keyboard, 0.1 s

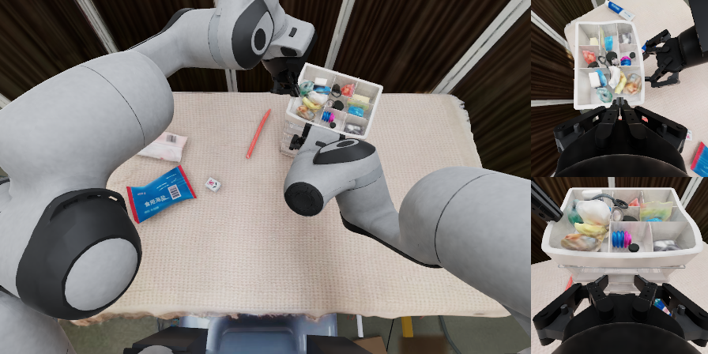R 161 695 365, 26 67 69, 94 0 -35, 56. L 86 597 463, 39 92 -4, -42 14 -90, 1. Camera 842, 2 93 36, 100 -2 0

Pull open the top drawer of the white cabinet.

R> s1 z3 L> w1 x1
